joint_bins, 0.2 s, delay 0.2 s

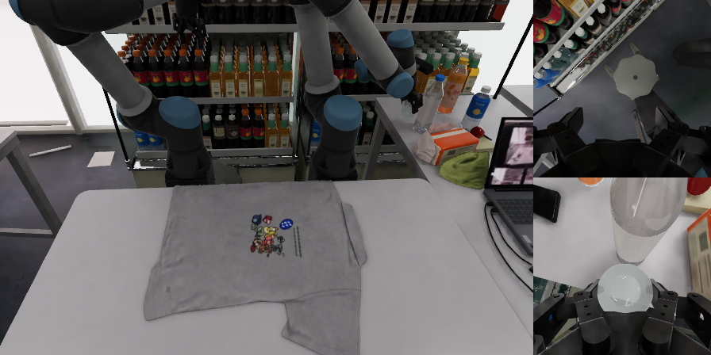R joints -257 -106 152 -162 -89 -5, 212 -560 115, 11 -41 -91, -95 -30 2, 52. L joints -203 -116 116 -88 -91 17, 322 250 304, -4 0 -100, -65 -76 3, 85. Camera -923 15 738, 76 -3 -65, -2 -100 1

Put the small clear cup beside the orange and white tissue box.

130 129 127 129 126 128 104 128 128 128 128 128 128 255
